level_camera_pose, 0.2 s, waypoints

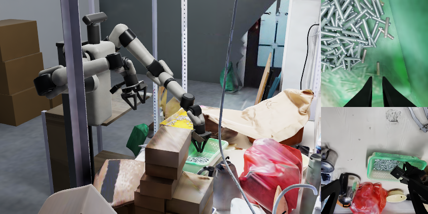R -95 542 1520, 29 95 -12, 35 1 94, 90. L 189 800 1591, 6 100 -7, -65 10 75, 13. Camera 828, 0 34 94, 100 0 0
R476635630529595488535501594090 L547700648506600493435510575013

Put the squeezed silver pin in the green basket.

R476635630529595488535501594089 L547695648506600493435510575030
